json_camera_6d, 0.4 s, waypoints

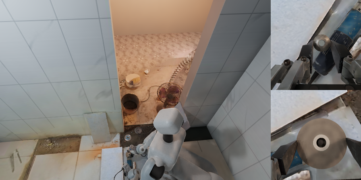R -70 731 1616, -43 51 75, 33 -68 65, 78. L -100 833 1469, -29 37 88, 77 -46 44, 27. Camera 1768, 0 -70 -72
{"right": {"position": [-0.070, 0.731, 1.616], "rotation": [-0.842, -0.526, -0.122, 0.331, -0.682, 0.652], "gripper": 0.078}, "left": {"position": [-0.100, 0.833, 1.469], "rotation": [-0.566, -0.811, 0.148, 0.771, -0.458, 0.443], "gripper": 0.027}}

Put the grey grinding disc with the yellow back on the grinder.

{"right": {"position": [-0.071, 0.739, 1.624], "rotation": [-0.841, -0.527, -0.121, 0.333, -0.681, 0.652], "gripper": 0.062}, "left": {"position": [-0.100, 0.833, 1.469], "rotation": [-0.566, -0.811, 0.147, 0.771, -0.458, 0.443], "gripper": 0.012}}
